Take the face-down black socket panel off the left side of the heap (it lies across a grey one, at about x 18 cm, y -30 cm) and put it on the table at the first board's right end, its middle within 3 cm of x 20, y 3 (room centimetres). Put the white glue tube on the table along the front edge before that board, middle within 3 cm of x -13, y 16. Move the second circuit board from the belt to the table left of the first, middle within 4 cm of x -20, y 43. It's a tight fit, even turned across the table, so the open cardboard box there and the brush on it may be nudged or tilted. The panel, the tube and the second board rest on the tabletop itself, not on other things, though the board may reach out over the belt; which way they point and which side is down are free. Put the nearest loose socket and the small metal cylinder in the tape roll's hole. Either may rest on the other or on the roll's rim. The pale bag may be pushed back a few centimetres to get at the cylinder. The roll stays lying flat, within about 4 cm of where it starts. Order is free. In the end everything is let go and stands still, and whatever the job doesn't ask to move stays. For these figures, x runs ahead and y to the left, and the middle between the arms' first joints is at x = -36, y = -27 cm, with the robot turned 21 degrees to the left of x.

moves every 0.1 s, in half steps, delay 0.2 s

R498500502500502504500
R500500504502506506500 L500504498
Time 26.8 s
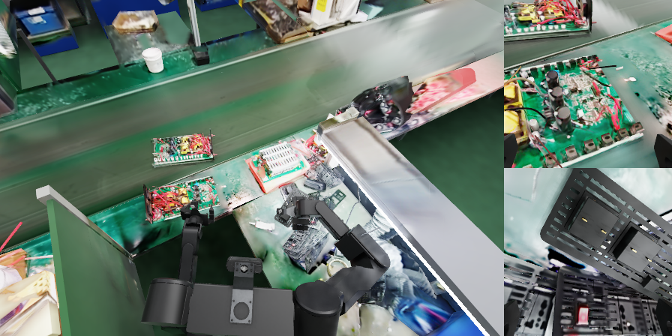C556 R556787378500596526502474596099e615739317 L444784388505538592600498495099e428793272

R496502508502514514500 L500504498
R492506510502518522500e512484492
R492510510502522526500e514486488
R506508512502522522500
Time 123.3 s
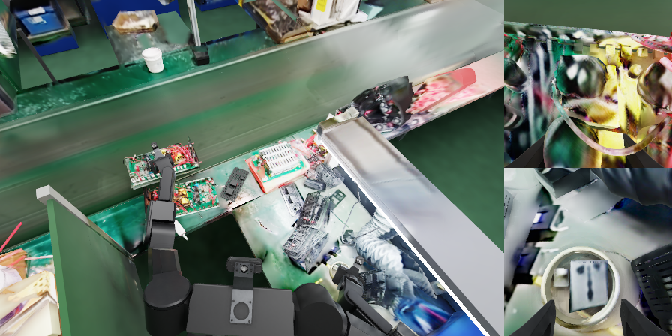C556 R602787316527581552588501452047e630723239 L387780440461576552584505554050e405753339

L454404472524466504490
L454408470522466504490
L452412470522466506490
L448416468520466506490
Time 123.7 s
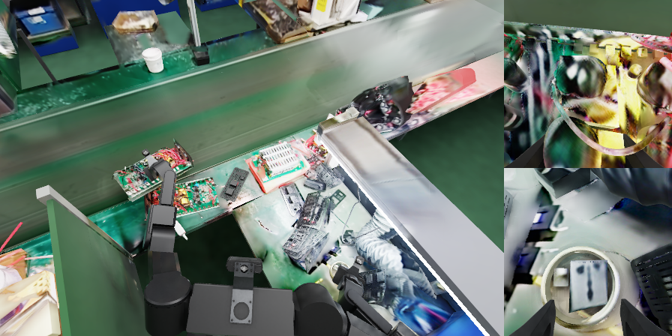C556 R602787316527581552588501452047e630723239 L380779429448575540566506575050e405756336

L446420464520464506490
L444422464520464508490
L444426462518464506490
L442432460516464506490
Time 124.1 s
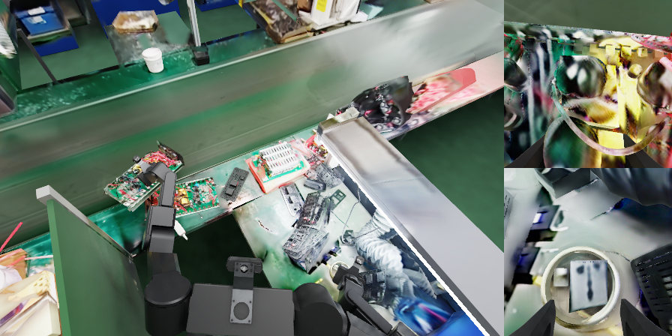C556 R602787316527581552588501452047e630723239 L373777418437573526544506589050e404756335

L438438458514462508490e490488504
L436440456512462508490e496490506
L446448458514460502490
L456454462512462502490
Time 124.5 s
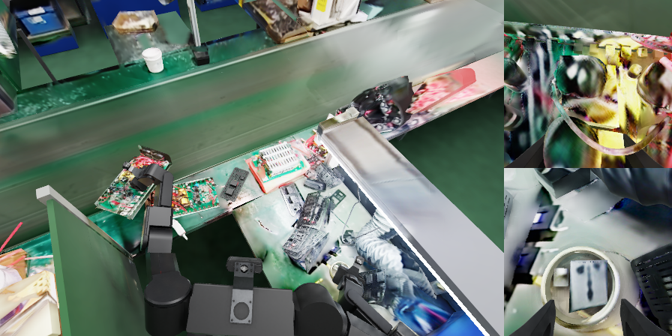C556 R602787316527581552588501452047e630723239 L364774407430571509520506598050e403756335

L448446462514462506490
L446444460516462504490e530502518
L458456460516462498490
L472468456514462498490
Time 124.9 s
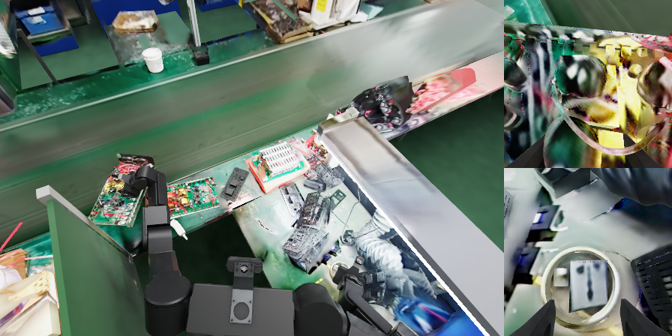C556 R602787316527581552588501452047e630723239 L355773395428568489492507599050e404757335

L476472450512462502490
L484482452516464500490
L490484460512470502490
L492482472512478504490e532498518
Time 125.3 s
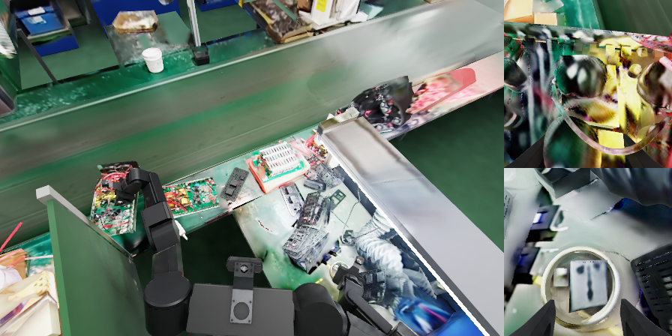C556 R602787316527581552588501452047e630723239 L351774383433569472467506594050e411760336

L494482486512484504490e528494520
L494480492514488504490
L488474494510490508490
L482470492508490510490
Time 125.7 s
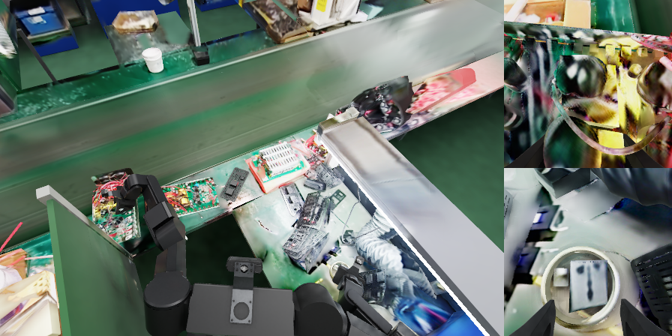C556 R602787316527581552588501452047e630723239 L352780377439571465456506589050e417762337

L480472490506492510490e514488516
L480470492506492508490e520488520
L490472500512492504490
L488462508512494508490
